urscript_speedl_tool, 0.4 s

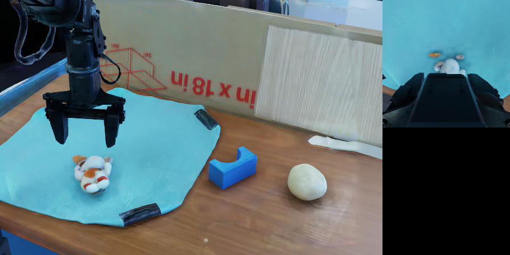R -134 359 505, -5 100 -4, 100 4 -5, 56. Camera 426, 0 57 82, 100 0 0

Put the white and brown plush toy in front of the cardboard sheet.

speedl(in_tool([-0.022, 0.004, 0.018, -0.04, 0.05, -0.18]), a=5)
rq_move(0)
